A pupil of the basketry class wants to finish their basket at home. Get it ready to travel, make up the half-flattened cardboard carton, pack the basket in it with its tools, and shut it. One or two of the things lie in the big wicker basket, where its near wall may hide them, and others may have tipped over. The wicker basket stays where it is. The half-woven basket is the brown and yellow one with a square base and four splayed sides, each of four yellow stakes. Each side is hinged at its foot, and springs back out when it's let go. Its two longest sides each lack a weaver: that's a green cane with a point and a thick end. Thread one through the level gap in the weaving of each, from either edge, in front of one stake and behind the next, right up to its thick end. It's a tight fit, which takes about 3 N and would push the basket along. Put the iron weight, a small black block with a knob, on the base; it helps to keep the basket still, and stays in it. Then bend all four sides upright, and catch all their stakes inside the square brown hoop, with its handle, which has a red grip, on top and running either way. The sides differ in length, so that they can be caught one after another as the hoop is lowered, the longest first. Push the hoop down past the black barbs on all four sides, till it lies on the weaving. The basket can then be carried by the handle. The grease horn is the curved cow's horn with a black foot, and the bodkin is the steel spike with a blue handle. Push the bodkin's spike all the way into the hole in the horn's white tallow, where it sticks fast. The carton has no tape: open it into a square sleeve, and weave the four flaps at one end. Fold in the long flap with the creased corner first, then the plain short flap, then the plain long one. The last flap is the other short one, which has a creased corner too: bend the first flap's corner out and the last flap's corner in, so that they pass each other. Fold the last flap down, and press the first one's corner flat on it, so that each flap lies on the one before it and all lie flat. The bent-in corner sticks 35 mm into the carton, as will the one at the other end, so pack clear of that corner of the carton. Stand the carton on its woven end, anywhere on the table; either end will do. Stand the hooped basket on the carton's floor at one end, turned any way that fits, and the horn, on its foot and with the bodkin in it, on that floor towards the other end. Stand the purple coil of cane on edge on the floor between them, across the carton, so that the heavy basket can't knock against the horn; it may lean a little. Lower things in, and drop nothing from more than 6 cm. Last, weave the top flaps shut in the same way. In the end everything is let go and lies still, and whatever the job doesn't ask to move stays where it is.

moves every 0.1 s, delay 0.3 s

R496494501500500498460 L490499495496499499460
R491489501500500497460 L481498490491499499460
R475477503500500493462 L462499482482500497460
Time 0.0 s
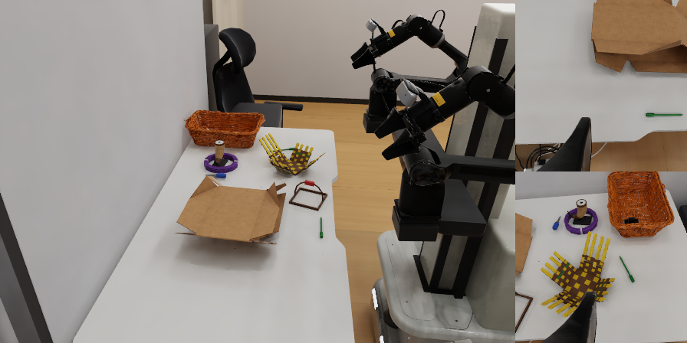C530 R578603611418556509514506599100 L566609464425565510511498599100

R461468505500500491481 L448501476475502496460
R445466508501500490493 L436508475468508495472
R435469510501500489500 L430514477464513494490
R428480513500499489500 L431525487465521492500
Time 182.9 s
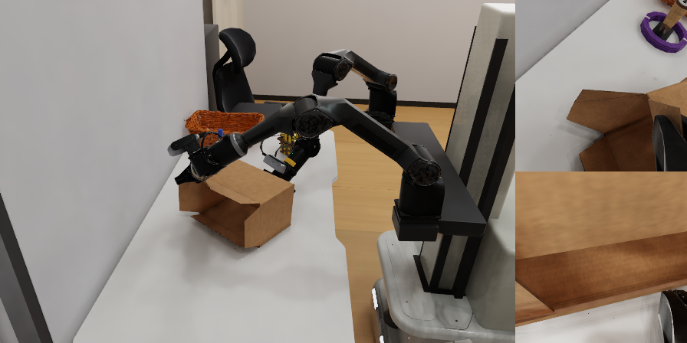C530 R501690526436560452440500580000 L458652508480556580587472542003

R494484488495500505500 L501501501
R494485490496499504500 L501502502
R494486492497499504500 L502502503
R495488494497500503500 L503503503
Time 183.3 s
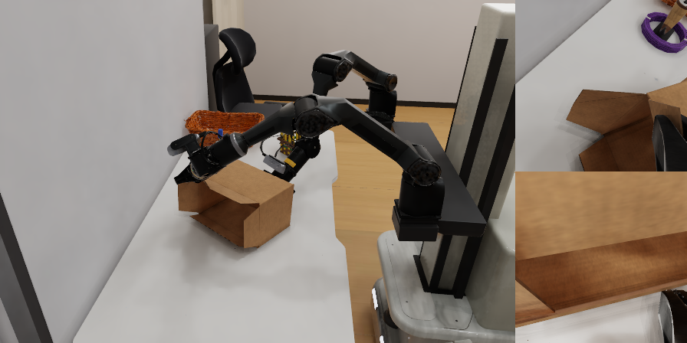C530 R501689525435559452441501581000 L457651508479556580587473542003

R496490495498500503500 L503503503
R497493498 L503503503
L503503502
R500501502 L503503502
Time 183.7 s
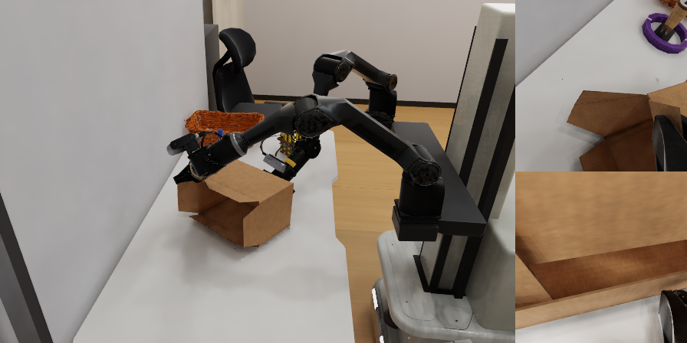C530 R500686522433555450440501580000 L457651508479556580587474542002

R500501502 L502503503
R500501502 L502503502
R500501502 L502503502
R500501502 L502503502
R500501502 L502503502
R500501502 L502502502
R500501502 L502502502
R500502502 L502502501
R500502502 L502502501
R500502501 L502502502
R500502501 L502502501
R500502501 L502502501
R504500506500501499500 L502502501
R508498512499502499500 L502502501
R517491526496505498500 L502502501
R524488538494507497500
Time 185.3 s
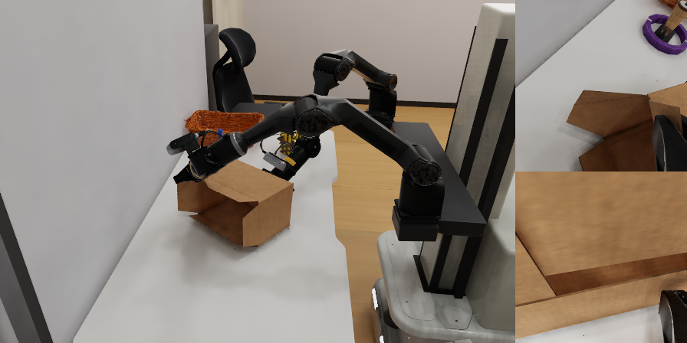C530 R499685522433554450441501580000 L457651508478556580587473542002

R519480548494509495500 L498500496
R512478555495510492500 L495497492499500503498
R506478559496511490500 L494497490498499503498
R503477558496511489500 L494497490498499503498
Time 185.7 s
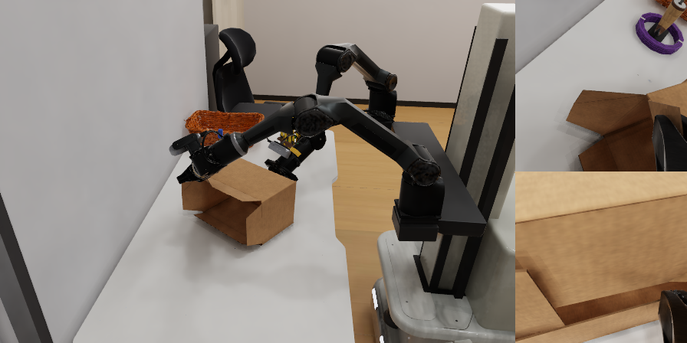C530 R502674529428547449445507583000 L459652511482556581586470540003

R497481556496510489500 L494498491499499503498
R492486554496510488500 L495498493499499503498
R478499548496510486500 L495498493
R467510542496510485500 L495498494
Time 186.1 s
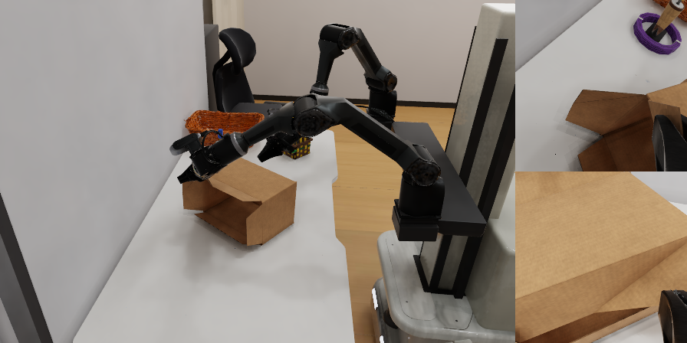C530 R498655545422541453457518588000 L459652511482556581586470540003

R460520534497509485500 L495498495
R458524529497509486500 L496498496
R469541517498508486500 L497498498
R480557507498507485500 L498498499
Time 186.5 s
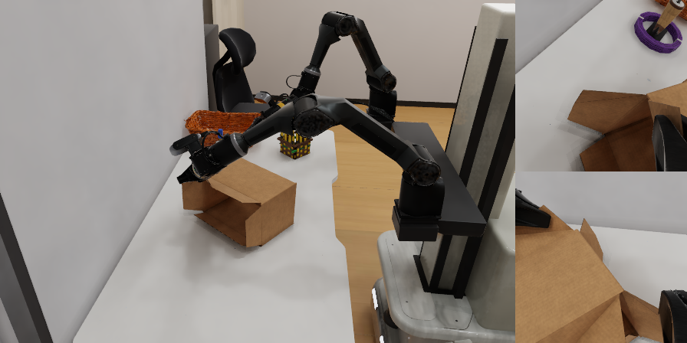C530 R482644557418539458468530590000 L459652510481556581587471540003

R493562501500506486500 L498498500
R500560500501505486500 L498499500
R506550503502504488500
R511543503503501489500
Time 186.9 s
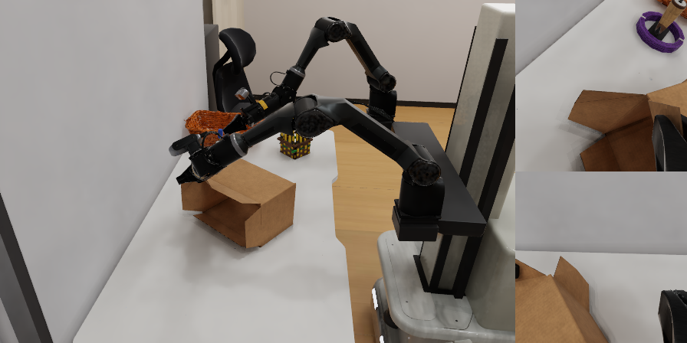C530 R469647559416538462476537590000 L459652509481556581587471540003

R514539504504500489500
R514537504504500489500
R514536505504500489500
R514537505504500489500
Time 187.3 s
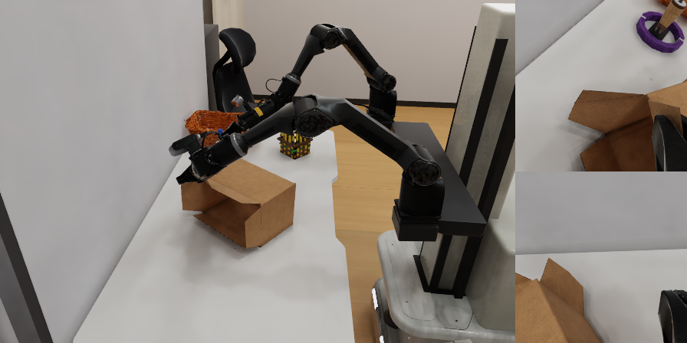C530 R467651558415539463479539590000 L459652509481556581587471540003

R513532504504500491500
R510522503503500494500
R506511502502500497500
R503504500
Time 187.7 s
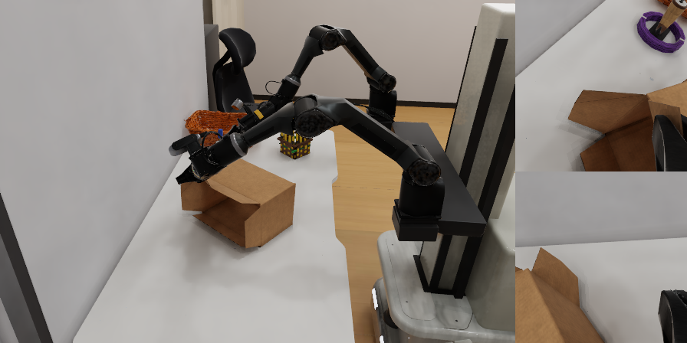C530 R469657559418545465482539590000 L458652509481556580587472541003

hold
hold
hold
hold
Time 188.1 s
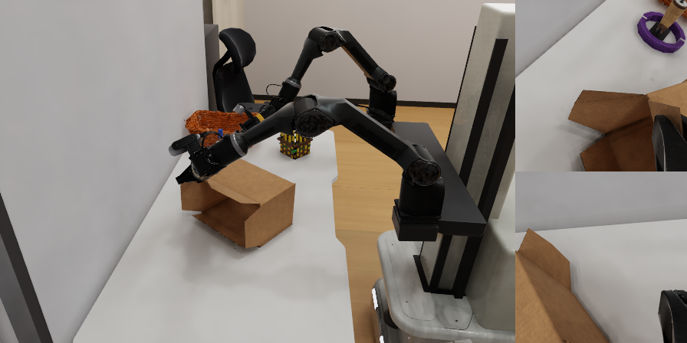C530 R471660559419548465482538591000 L458652509481556580587472541003

hold
hold
R507500499
R515501497
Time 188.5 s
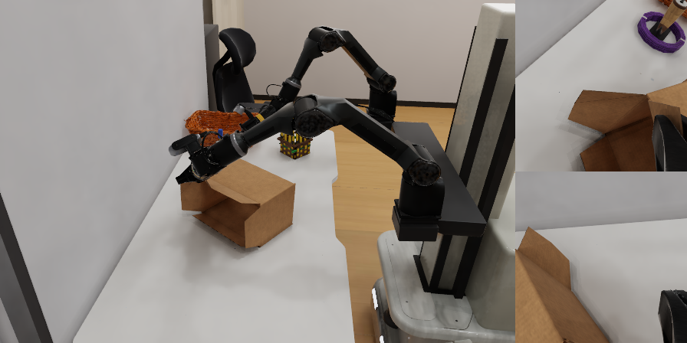C530 R471660559419548465483537591000 L458652509481556580587472541003

R522501494
R524497491
R523496489498500503500
R522496488498500503500
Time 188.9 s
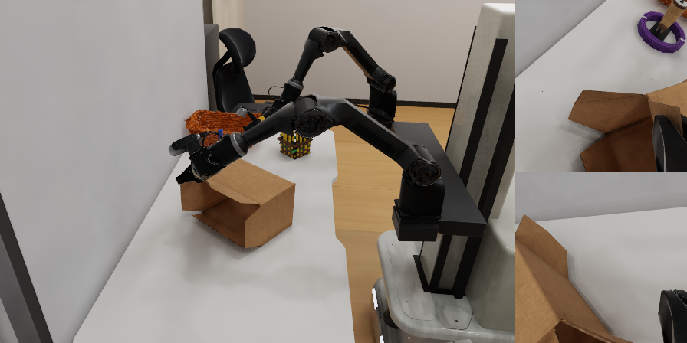C530 R476663559421551466484537592000 L458652509481556580587472541003

R516497488498500503500
R510499488499500503500
R504502485499500503500
R502507483
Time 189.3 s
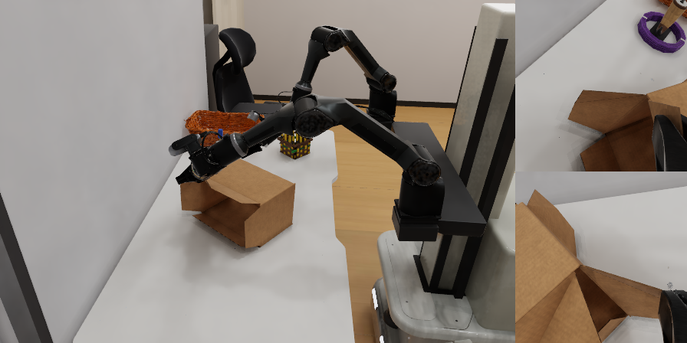C530 R485665556421550465484537591000 L458652509481556580587472541003

R499510484
R495509485499501503500
R493503491498501503500
R494498495498501503500
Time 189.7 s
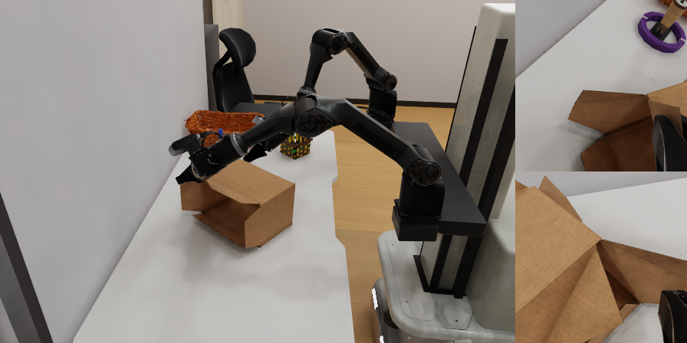C530 R487668551421550465483537591000 L458652509481556580587472541003

R498492502
R502488506
R504490518500496502500
R502492528501493502500
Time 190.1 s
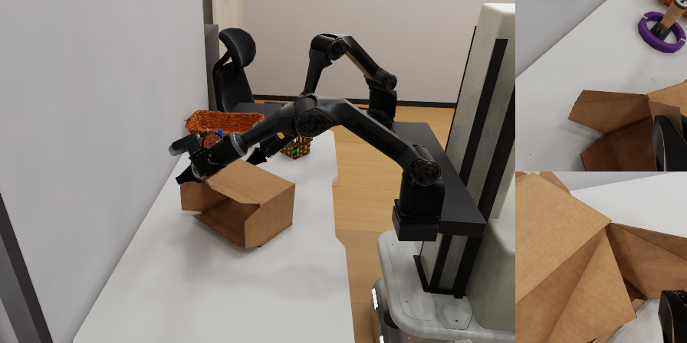C530 R487670549420550465483537591000 L458652509481556580587472541003

R498496529500492502500
R496497525500492502500
R496495512499495502500
R497495505499497502500
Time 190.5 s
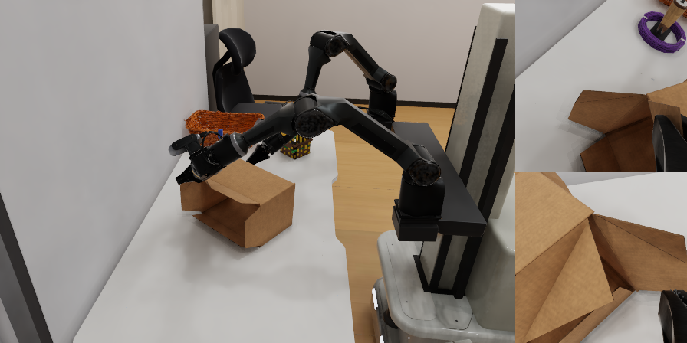C530 R490671556423551462478535591000 L458652509480556580587472541003

R497494501498499502500
R498494500
R497494501
R497495501
